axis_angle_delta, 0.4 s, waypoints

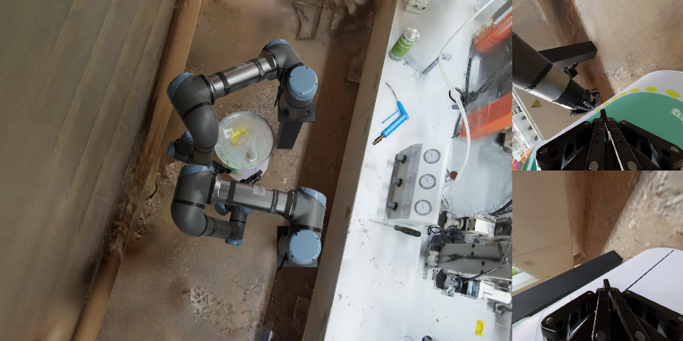R -151 61 -340, 58 66 -48, -56 -11 -82, 0. L -312 56 -298, 84 -22 -49, -33 52 -79, 0. Camera -165 -284 1435, 0 20 -98, 100 2 0

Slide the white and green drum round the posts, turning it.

right position: -1.1 2.4 0.5; rotation: 0.51 -0.45 -0.73 0.8; gripper: 0.0
left position: -0.5 2.7 0.1; rotation: -0.93 -0.24 -0.28 4.1
